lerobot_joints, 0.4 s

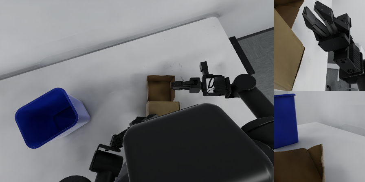R joints 26 -46 -6 -101 -117 64 8, 279 -194 159, 32 91 -26, -19 -20 -96, 25. L joints 44 22 -23 -133 -15 5 -43, 155 -44 167, 25 -92 -31, -97 -26 -1, 0. Camera 154 46 859, 21 -6 -97, -28 -96 0
{"right_j1.pos": 25.8, "right_j2.pos": -45.7, "right_j3.pos": -6.2, "right_j4.pos": -100.7, "right_j5.pos": -117.3, "right_j6.pos": 64.0, "right_j7.pos": 8.3, "right_grip.pos": 23, "left_j1.pos": 44.5, "left_j2.pos": 22.1, "left_j3.pos": -23.2, "left_j4.pos": -132.6, "left_j5.pos": -15.4, "left_j6.pos": 5.3, "left_j7.pos": -42.5, "left_grip.pos": 0}

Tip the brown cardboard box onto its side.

{"right_j1.pos": -10.7, "right_j2.pos": -50.8, "right_j3.pos": 29.3, "right_j4.pos": -86.4, "right_j5.pos": -66.2, "right_j6.pos": 76.7, "right_j7.pos": 71.4, "right_grip.pos": 24, "left_j1.pos": 44.5, "left_j2.pos": 22.1, "left_j3.pos": -23.1, "left_j4.pos": -132.5, "left_j5.pos": -15.5, "left_j6.pos": 5.9, "left_j7.pos": -42.7, "left_grip.pos": 0}
